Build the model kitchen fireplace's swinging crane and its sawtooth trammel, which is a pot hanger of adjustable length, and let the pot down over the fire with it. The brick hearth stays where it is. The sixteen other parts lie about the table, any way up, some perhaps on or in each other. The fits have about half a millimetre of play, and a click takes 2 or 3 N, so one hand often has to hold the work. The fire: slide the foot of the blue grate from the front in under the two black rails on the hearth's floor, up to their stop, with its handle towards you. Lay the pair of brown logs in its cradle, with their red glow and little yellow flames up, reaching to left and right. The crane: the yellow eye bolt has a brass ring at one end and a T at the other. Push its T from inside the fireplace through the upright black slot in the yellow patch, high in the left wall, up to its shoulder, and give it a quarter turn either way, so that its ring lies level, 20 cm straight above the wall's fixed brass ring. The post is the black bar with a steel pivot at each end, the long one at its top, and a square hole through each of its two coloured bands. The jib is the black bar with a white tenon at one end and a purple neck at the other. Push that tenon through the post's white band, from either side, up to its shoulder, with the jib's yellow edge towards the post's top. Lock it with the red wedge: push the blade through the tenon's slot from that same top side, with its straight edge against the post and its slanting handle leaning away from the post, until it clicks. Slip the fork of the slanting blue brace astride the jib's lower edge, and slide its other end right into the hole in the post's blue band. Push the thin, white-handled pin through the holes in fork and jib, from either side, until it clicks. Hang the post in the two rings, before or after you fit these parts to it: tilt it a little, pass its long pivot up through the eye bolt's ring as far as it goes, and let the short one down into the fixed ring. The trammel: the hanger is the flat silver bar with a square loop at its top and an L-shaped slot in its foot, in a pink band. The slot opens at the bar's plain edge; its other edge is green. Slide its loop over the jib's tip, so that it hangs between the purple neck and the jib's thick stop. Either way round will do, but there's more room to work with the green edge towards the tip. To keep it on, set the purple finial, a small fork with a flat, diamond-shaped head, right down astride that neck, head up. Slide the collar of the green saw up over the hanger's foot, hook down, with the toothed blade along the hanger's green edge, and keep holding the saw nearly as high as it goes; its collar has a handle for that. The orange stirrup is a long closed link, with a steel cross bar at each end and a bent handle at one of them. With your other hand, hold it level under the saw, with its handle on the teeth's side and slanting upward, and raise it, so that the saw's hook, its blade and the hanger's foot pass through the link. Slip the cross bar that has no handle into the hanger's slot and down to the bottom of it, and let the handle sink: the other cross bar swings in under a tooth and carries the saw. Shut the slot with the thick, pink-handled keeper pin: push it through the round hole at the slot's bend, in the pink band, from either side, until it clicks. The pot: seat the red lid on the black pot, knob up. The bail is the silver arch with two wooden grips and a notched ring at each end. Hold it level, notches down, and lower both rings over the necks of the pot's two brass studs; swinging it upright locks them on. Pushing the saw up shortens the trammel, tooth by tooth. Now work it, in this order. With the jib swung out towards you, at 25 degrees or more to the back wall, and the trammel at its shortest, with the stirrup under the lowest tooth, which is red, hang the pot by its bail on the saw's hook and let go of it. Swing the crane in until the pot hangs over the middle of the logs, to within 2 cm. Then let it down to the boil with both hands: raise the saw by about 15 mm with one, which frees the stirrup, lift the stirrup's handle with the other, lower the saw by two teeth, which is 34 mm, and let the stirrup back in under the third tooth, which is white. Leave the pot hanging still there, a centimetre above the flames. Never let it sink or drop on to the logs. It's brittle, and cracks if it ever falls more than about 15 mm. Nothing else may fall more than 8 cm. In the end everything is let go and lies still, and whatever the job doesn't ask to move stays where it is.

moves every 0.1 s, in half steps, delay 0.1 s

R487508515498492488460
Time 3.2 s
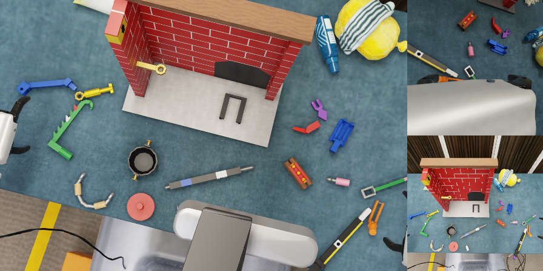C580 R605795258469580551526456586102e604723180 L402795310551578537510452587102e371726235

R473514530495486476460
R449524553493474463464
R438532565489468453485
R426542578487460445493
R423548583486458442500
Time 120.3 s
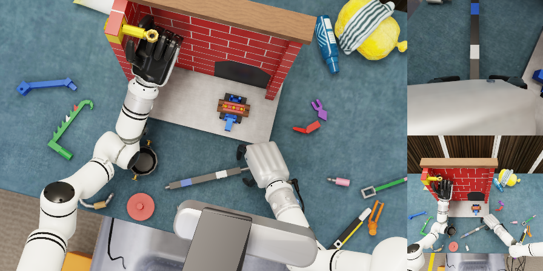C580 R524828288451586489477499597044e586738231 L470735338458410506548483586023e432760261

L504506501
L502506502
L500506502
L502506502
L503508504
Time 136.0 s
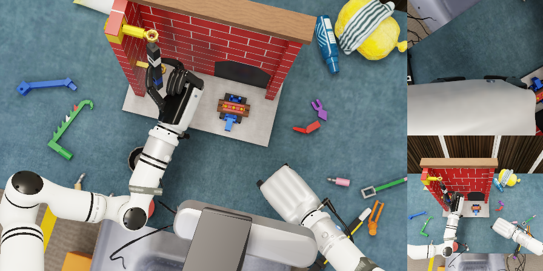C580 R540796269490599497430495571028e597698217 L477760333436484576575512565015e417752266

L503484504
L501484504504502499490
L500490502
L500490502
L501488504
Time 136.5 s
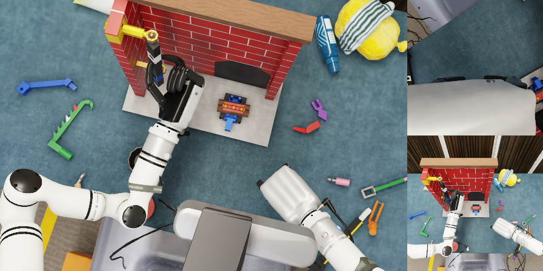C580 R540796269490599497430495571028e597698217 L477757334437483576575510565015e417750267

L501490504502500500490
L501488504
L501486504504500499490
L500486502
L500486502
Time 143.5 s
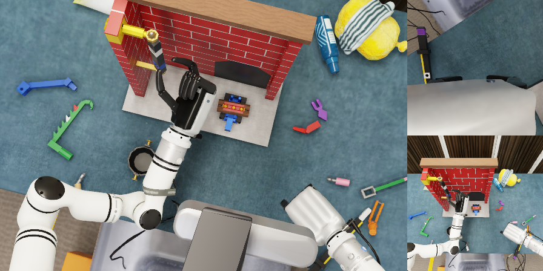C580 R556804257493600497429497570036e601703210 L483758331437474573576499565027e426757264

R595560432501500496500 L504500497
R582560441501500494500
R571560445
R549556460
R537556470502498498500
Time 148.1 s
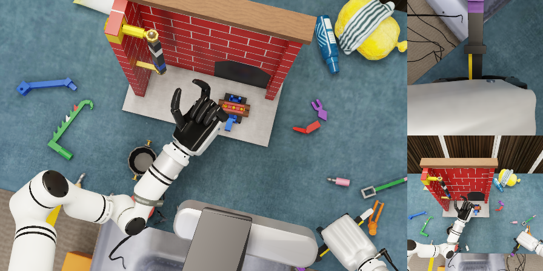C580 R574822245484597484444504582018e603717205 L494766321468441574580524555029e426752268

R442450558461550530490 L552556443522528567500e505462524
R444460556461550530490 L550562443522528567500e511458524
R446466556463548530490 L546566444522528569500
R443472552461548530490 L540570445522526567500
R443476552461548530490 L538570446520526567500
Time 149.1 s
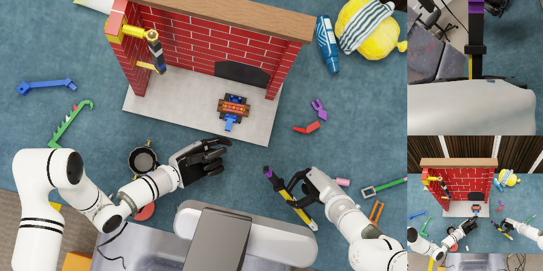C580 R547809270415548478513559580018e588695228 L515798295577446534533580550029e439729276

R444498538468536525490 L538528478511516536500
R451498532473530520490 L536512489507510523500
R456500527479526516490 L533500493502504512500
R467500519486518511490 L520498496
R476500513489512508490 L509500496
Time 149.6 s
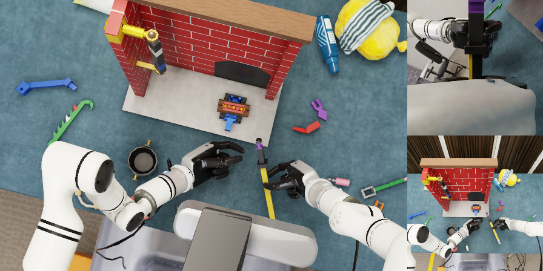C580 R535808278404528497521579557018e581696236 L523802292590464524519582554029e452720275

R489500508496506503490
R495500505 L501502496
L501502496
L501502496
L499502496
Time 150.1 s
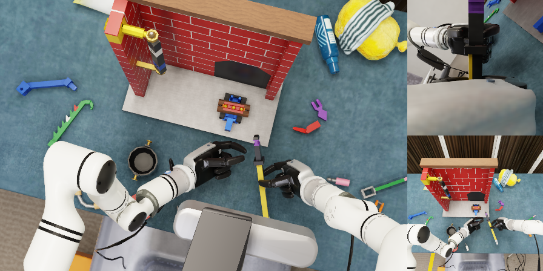C580 R533809279404526499522581554018e579696238 L524802292590464524519582554029e453720275

L499502496
L499502496
L501502496
L501502496
L499502496
L499502496
L501502496
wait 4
L513498502498502498500
L524494506
L518492507
L516492507501500496500
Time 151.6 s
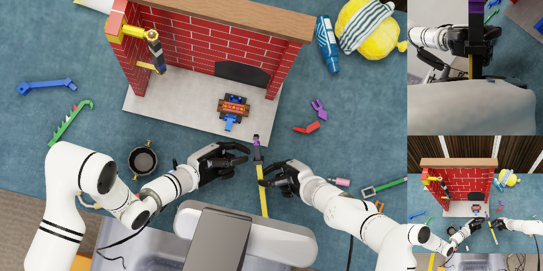C580 R533809279403526500522581554018e579696238 L526802292590464523520583553029e454719274

L516494507
L518494507
L513496504
L511496504
L513496504500502498500
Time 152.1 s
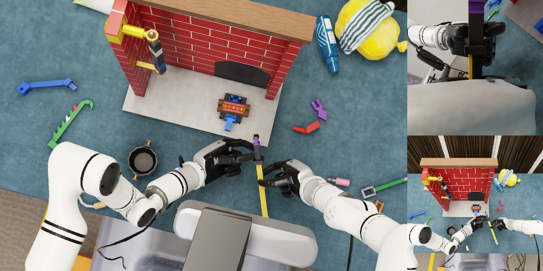C580 R533809279403526500522581554018e579696238 L529801294590462523521582553029e455719274

L513496506
L509496504500500498494
L504498501500500498494
L504498501500500500488
L504498501500500500491
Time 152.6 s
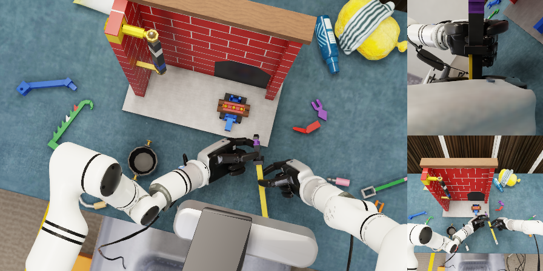C580 R533809279403526500522581554018e579696238 L532800294589461523522582553026e455719274

L502498502500500500480
L502498502500500500483
L502498502500500500487
L502498502500500500487
L502498502500500500487
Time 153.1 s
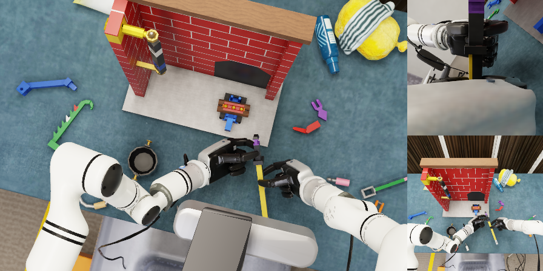C580 R533809279403526500522581554018e579696238 L532800294590462523522582552017e456719273

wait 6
R500500500500500500514
hold
R502500500500500500511
R504500499
R506500499500500500512
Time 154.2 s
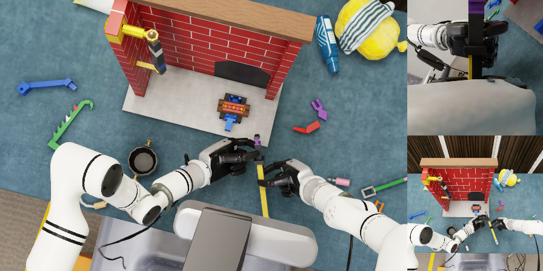C580 R533808280403526500522581554020e580696238 L532800294590462523522582552017e456718273

R506500499500500500512
R520494500500500500508 L478494514498490498490
R531492502 L460490526496478499490
R542490504 L429484541490462500490
R539490502 L411478546485452499490
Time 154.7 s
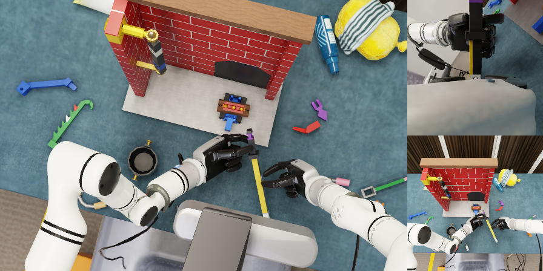C580 R536807279403526499521581554029e583697235 L527798298586462533517583553017e454717274

R535492501 L394470550483442497490
R527494501 L383466546481438496490
R516496501 L378462534478438494490e457460509
R508498500 L379460528478438494490e453456507
R504500501 L375458519478434492490
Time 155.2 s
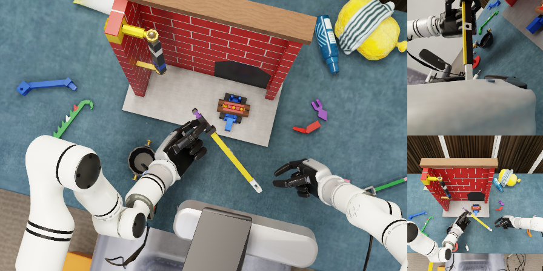C580 R542806279403525499521581554029e586697231 L499790309556468577495591541017e448707275

R504500499 L376454510480432490490
R504500499 L379450498480432490490
L382446491481432487490
R504500499 L386438482483430485490e451428477
R504500499 L387434476483430485490e441426469
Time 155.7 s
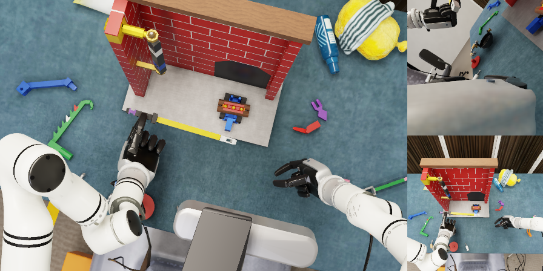C580 R542806280403525499521581554029e586697231 L467779310497483598486598517017e438691272

L393428466486426482490
L396424461488424482490
L418422467493432483490
L429422471497438486490
L451432479502448489490
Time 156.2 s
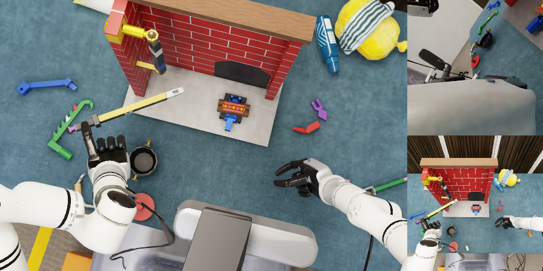C580 R542806280403526500521581554029e586697231 L441761302437498578495600499017e426674262

L465442487502458491490
L485460499503472493490
L497472507504482497490
L503486505502492500490
hold
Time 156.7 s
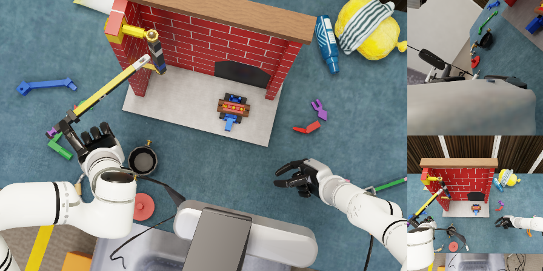C580 R542806279403526500521581554029e586696231 L435750301418500558501600501017e423670257

hold
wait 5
L501502506500500498490
L504504511498502498490
L504504511
L504504509
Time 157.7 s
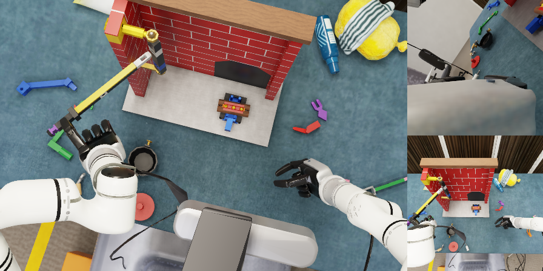C580 R542806279403526500521581554029e586696231 L436750302418501558501600500017e423670258

L506502509500502498490
L508502509
L508500509
L510500510
L513500512
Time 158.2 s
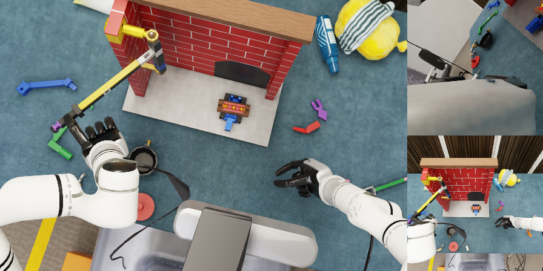C580 R542806279403526500521581554029e586696231 L438751303419502558502600499017e424671258

L510500508
L510500508
L510500510
L510500508
L510500508
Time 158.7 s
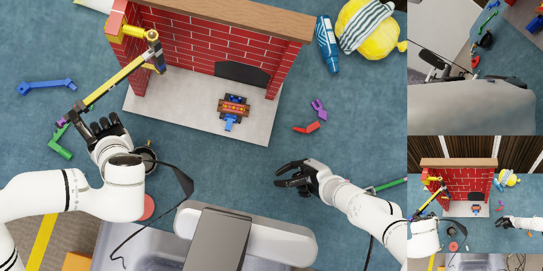C580 R542806279403526500521581554029e586696231 L440751305419502558502600499017e426672260

L512498510
L512498510
L512500510
L512500510
L510500510
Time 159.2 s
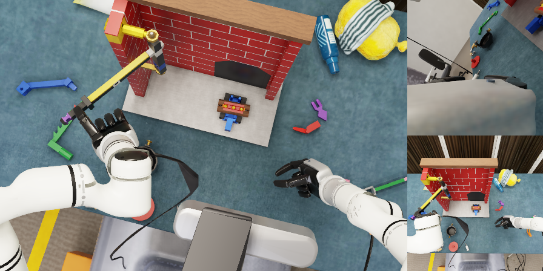C580 R542806279403526500521581554029e586696231 L442751307419502558502600499017e428673261

L510498508
L510498508
L509500506
L509500506502502498490
L507498507
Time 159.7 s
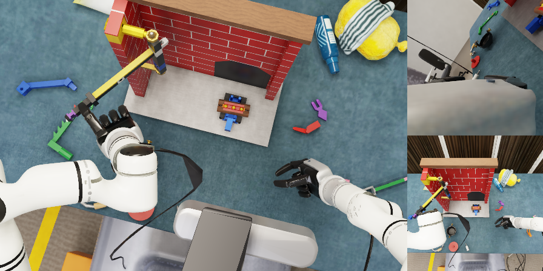C580 R542806279403526500521581554029e586696231 L444751309419502558502600499017e429674262

L510498508
L509498506
L509500506
L509498506
L509498504
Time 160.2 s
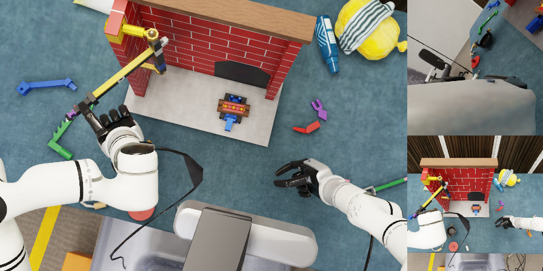C580 R542806279403526500521581554029e586696231 L444751309419502558501600499017e429674262

L500500500500500500490
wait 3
L502500500500500500514
hold
hold
L500500500500500500493
L500500500500500500492
hold
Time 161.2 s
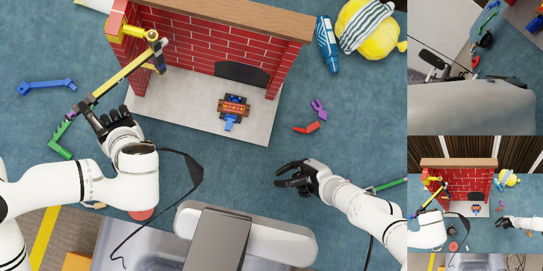C580 R542806279403526500521581554029e586696231 L444751309419502558501600499019e430674262

hold
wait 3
L502500500500500500511
L502500500500500500511
L502500498500500500514
L502500498500500500513
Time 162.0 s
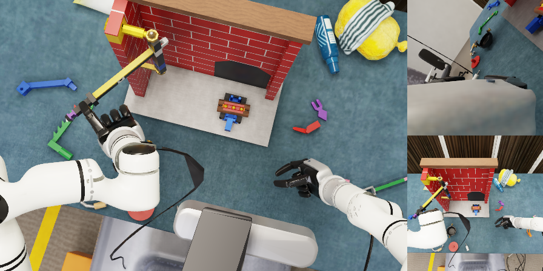C580 R542806279403526500521581554029e586697231 L444751309419502558501600499022e430674262

R513508514509494492500 L512500489500500500508
R525514526517486484500 L523500483
R542522549531476473500 L530500478
R551528561540470467500 L530500478
R560530574547466462500 L525500483
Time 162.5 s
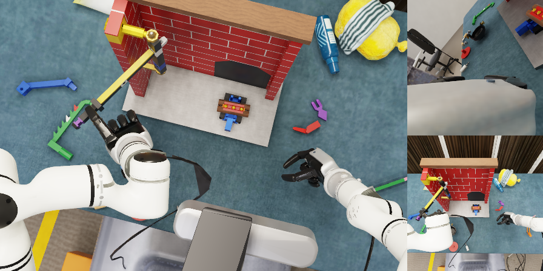C580 R549809286409540492524568569029e586699232 L449750306418502558501600499028e433674262

R562532577551464459500 L520500488
R560532578551462459500 L511498494
R556532577551462459500 L505500497
R545534571546466464500
R533536563543470469500
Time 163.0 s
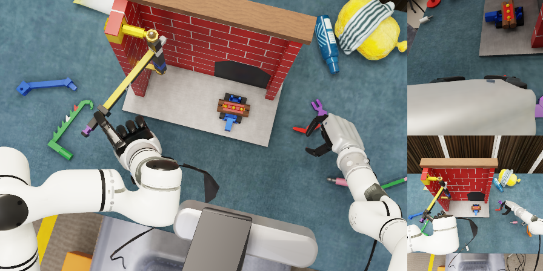C580 R564817304434574489511524596029e588713234 L452750304419502558501600499028e437674262

R516544548534476475500
R503548536527482480500
R490542520514488489500
R487534509505496495500
R491518504
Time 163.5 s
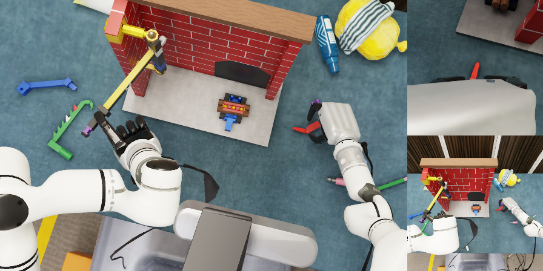C580 R566827314449586497496501600029e586730234 L452750304419502558501600499028e437674262

R494506501
hold
hold
R492510502
R486522501
R482528500500498502500
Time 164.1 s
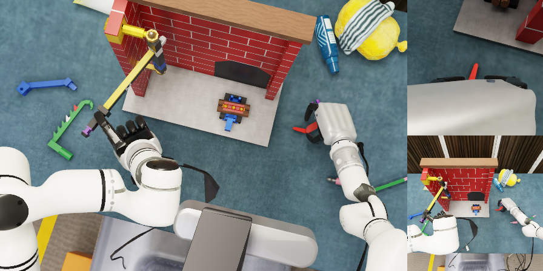C580 R565830314450587498496500600029e585733234 L452750304419502558501600499029e437674262

R484524499
R490520500
R492512500
R494510499
R492512500
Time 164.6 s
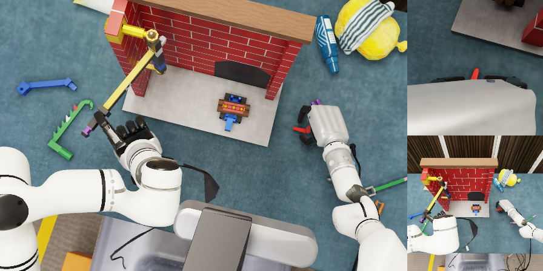C580 R562834314449586498495500600029e582738235 L452750304419502558501600499029e437674262

R490514500
R494508499
R498504500500500500494
R498504500502500500494
R496504501500500500489
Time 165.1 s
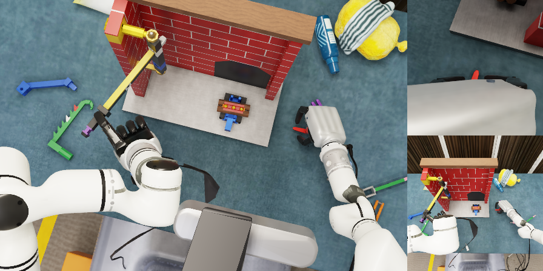C580 R561836314449586498495500600029e581740235 L452750304419502558501600499029e437674262

R496504499500500500491
R496504501500500500488
R496504501500500500493
R496502501500500500488
R498502500500500500491
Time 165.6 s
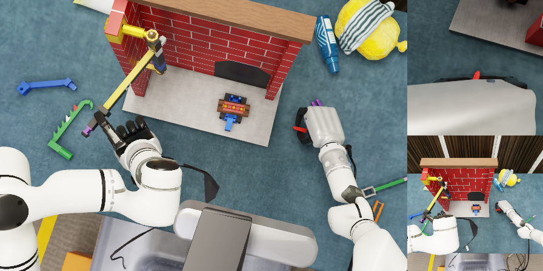C580 R561837314450587498495500600010e581741234 L452750304419502558501600499029e437674262

R496502501500500502495
R496500499500500502495
R498500498500500500495
hold
hold
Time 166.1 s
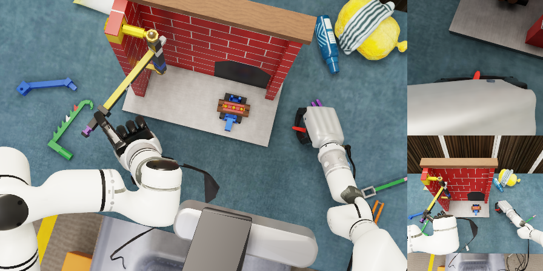C580 R560837314450586498495500600009e581741234 L452750304419502558501600499029e437674262

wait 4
R500482500 L515512495498510500500
R500462500 L531524490498522500500
R493442497494508509495 L552548486494540501500
R487436488485514517495 L566564485492552502500
R474446473475524527495 L589586484487568494500
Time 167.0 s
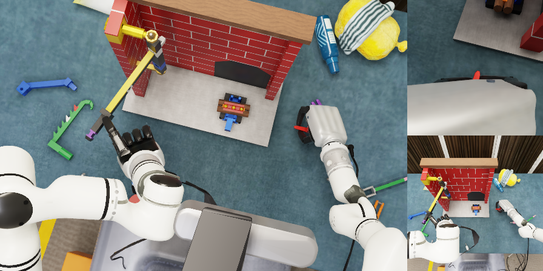C580 R560830313447584497499503600009e584734235 L456755302429499570497600498030e438675263

R466460462466530533495 L608604480482580489500
R500500500500500500495 L500500500500500500500
R500500500500500500495 L500500500500500500500
R498500492493510507495 L499496496498506502500
R490494492493504505495 L504500491498506498500
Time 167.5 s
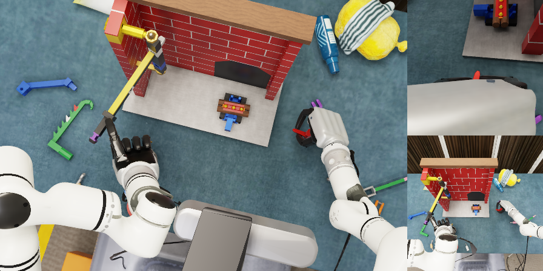C580 R557825309436577494510516598009e586724235 L457756301443495582490599499032e437675262

L504502491
L502502491
L501504494
L501506494
L499506494e495508507
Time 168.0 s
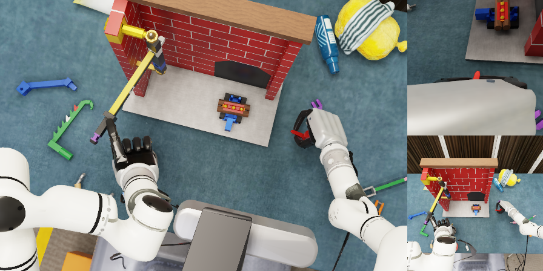C580 R556824308435576493510518598009e586723236 L457755301444495583491600499032e436674262

L499506494e495508507
L497508495
L497508495
L497508495
L497500496
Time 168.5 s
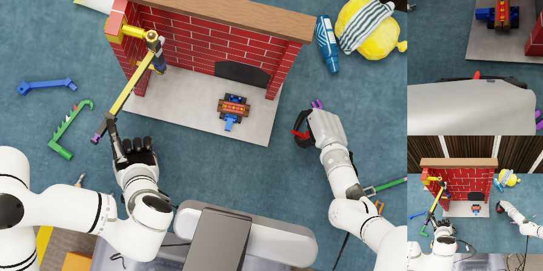C580 R556824308435576493510518598009e586723236 L458755301444496583491600499032e436674262

L497492496
L492492491500500492500
L488496490506500487500
L491498496504500491500
L491500496504502491500
